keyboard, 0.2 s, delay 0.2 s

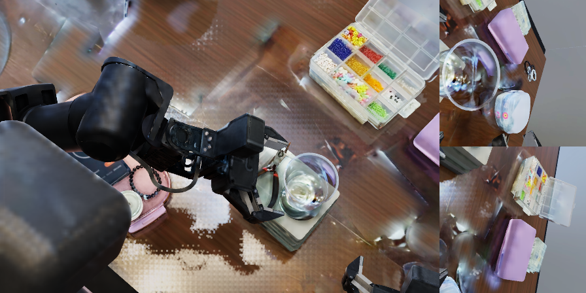R 265 834 135, 30 59 75, 93 -1 -36, 107. L 107 812 266, 86 50 -9, -10 0 -99, 107. Camera 1027, 0 93 37, 100 0 0

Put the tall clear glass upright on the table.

R> x1 L> d6 f4 s1
